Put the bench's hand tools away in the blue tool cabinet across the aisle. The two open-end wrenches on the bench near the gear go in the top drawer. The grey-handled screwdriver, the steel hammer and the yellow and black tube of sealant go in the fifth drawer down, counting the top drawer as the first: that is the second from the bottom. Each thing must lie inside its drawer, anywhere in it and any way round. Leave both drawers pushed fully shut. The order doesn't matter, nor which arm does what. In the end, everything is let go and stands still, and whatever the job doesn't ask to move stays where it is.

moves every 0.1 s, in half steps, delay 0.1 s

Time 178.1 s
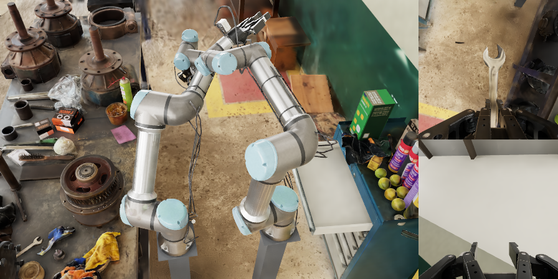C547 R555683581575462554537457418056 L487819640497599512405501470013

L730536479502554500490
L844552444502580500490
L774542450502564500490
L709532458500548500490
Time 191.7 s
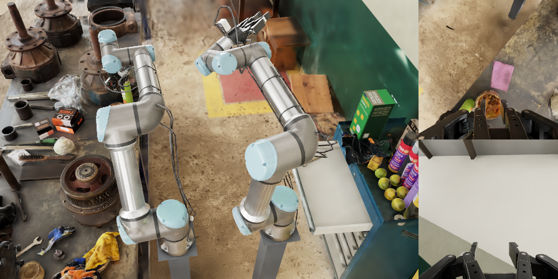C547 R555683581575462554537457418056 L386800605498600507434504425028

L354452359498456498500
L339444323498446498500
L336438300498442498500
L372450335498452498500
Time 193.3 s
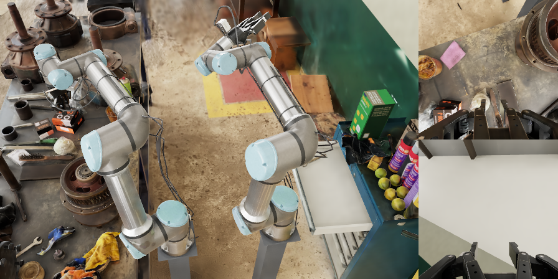C547 R555683581575462554537457418056 L346784554497600504480503402028

hold
L485514488500496500500
L445548453500484500500
L393598392498466498500
L340658315498444498500
L360642331498450498500
L396610366498462498500
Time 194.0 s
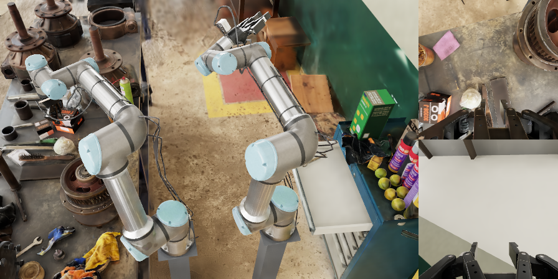C547 R555683581575462554537457418056 L332796540497600503495503400028

L386640314498452498500
L416608352498462498500
L393662263498442498500
L420632306498454498500
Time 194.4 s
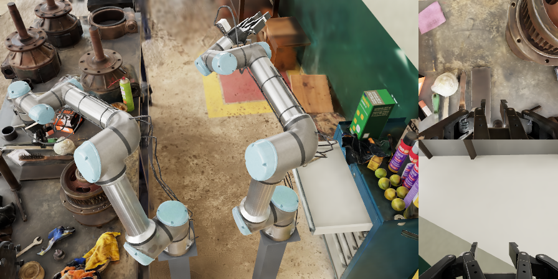C547 R555683581575462554537457418056 L318813517497600502516503401028

L416676225499436496500
L441638281498450498500
L453672214499436496500
L473632279498452498500
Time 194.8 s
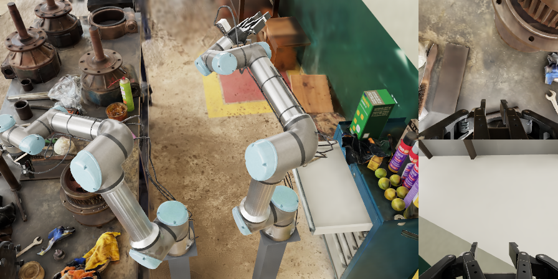C547 R555683581575462554537457418056 L310829492498600501535502407028

L494656229499440496500
L504618293498456498500
L522632265499448496500
L522598325498462498500
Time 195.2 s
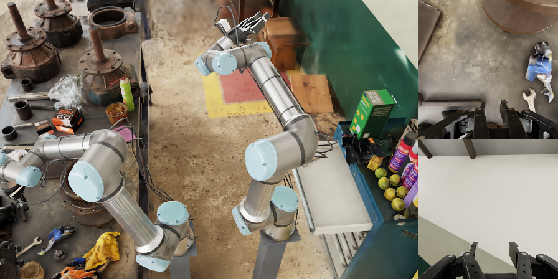C547 R555683581575462554537457418056 L309845463499600500555501416028

L533600321498460498500
L535582353500468498500
L528560393500476498500
L521538430500484500500
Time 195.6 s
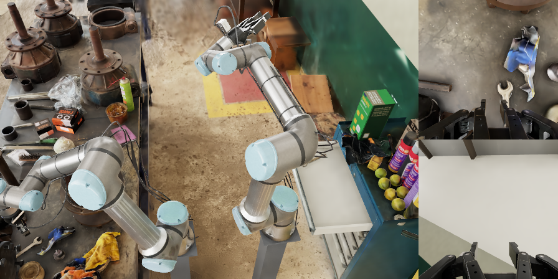C547 R555683581575462554537457418056 L312856443500600500567500426028

L513522463500492500500
L506512483
L503506492
L500504496
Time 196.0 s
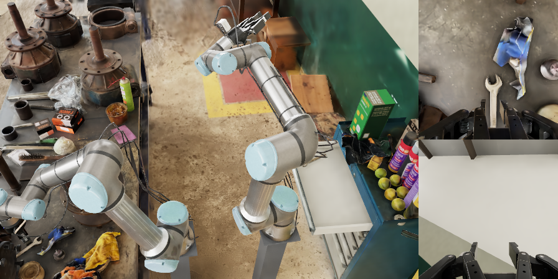C547 R555683581575462554537457418056 L314859439500600500570500428028

hold
hold
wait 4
L500506500500500500507
L500514500500500500507
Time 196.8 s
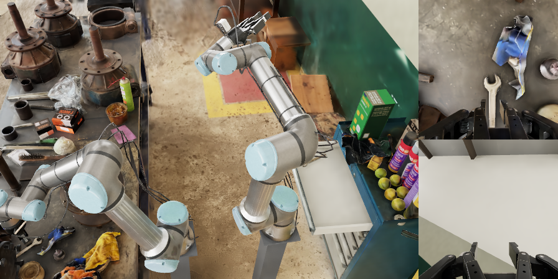C547 R555683581575462554537457418056 L314859438500600500570500428028

L500520500500500500507
L500524498500498500507
L500526498
L500526498
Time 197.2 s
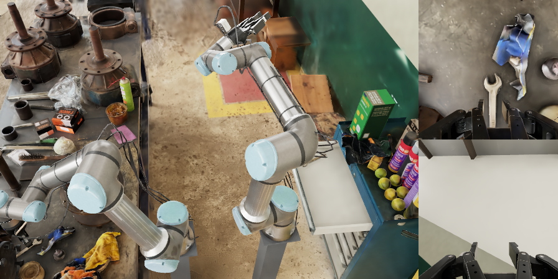C547 R555683581575462554537457418056 L314862438500600500570500429035

L500526498
L500526498
L500526498
L500526500
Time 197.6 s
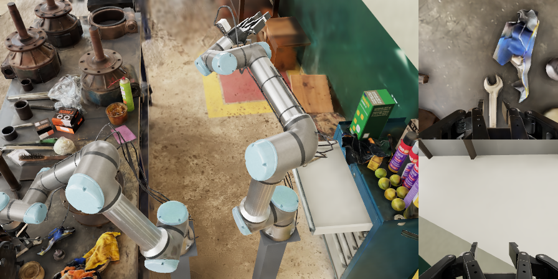C547 R555683581575462554537457418056 L314865438500600500570500429035

L500520500
L500518500
L500518500
L502516500
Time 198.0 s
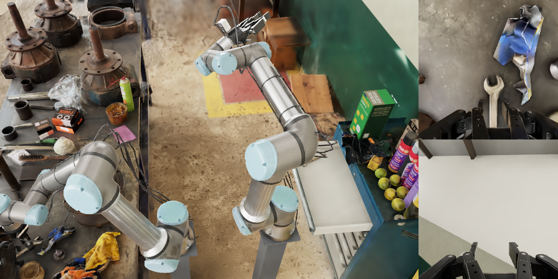C547 R555683581575462554537457418056 L314867438500600500570500429035

L502512498
L502510498
L500508498
L500506500
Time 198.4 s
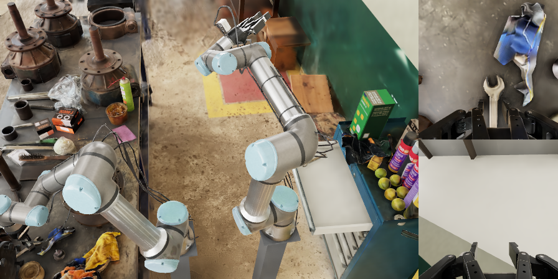C547 R555683581575462554537457418056 L314868438500600500570500429035

L500506500
L500506500
L500506500
L502506500
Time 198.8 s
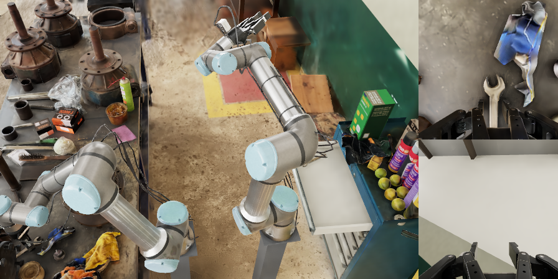C547 R555683581575462554537457418056 L313869438500600500570500429035

L502506500
L502508498
L500500500
hold
L500498500
L502496500
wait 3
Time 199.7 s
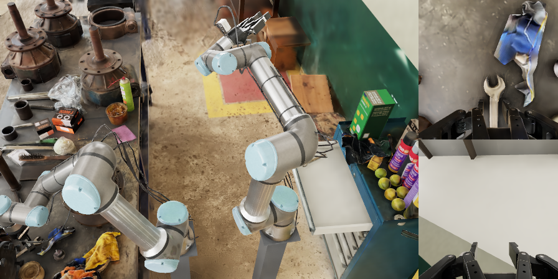C547 R555683581575462554537457418056 L314869438500600500570500429035

hold
L500496500
hold
hold
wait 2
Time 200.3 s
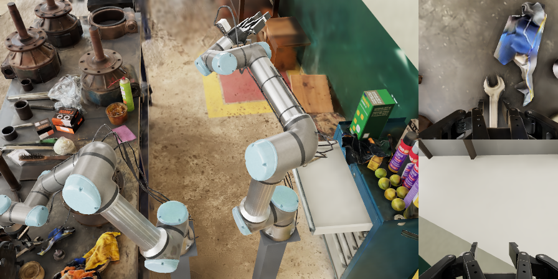C547 R555683581575462554537457418056 L314868438500600500570500429035

hold
hold
L502502498500502500466
L502502500500502500466
L502502500500502500466
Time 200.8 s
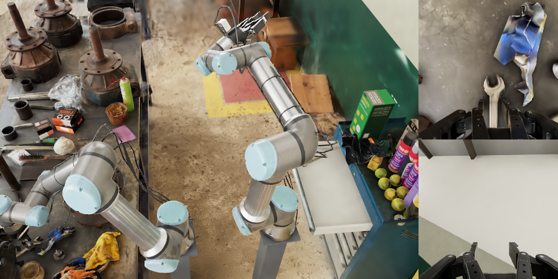C547 R555683581575462554537457418056 L314868438500600500570500429034

L500500500
L500500500500500500481
L500500500500500500486
L500500500500500500486
